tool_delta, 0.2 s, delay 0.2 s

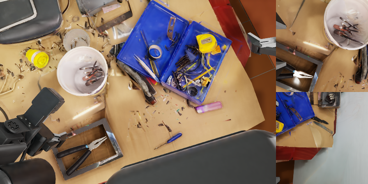R 311 632 283, -39 60 70, 87 0 49, 107. L -224 718 32, 18 96 20, 74 0 -67, 61. Camera 881, 0 98 17, 100 0 0

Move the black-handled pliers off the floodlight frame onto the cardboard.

L485542532496486515499
